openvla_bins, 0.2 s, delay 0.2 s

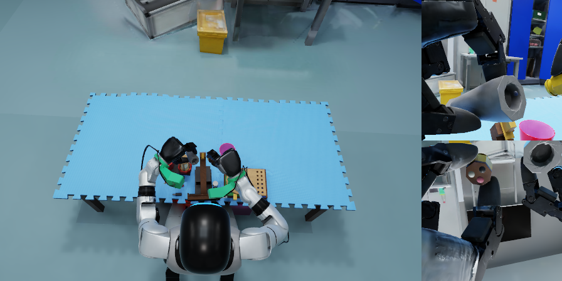R 2 72 996, -47 -22 85, -55 -68 -48, 21, tips 7 72 124, 3 103 118, -42 46 51. L -78 61 1027, 58 22 79, -68 66 32, 32, tips -6 -69 129, -7 -108 124, -46 -48 60. Camera 1105, 2 -52 -85

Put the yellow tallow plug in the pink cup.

133 121 141 108 129 150 1 128 128 128 128 128 128 128 128 128 128 128 128 128 128 128 0 128 128 128 128 128 128 128 128 128
